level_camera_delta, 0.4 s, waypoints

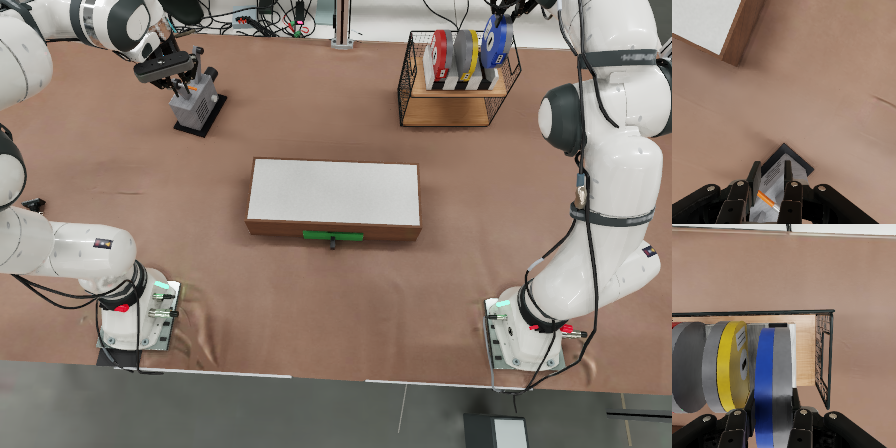R 457 760 922, 0 100 0, 100 0 1, 33. L -394 819 736, 0 100 -1, -92 0 -39, 26. Camera 1116, 1 92 40, 100 -1 0

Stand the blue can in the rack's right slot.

R497500500500501500467 L500500500500500500499
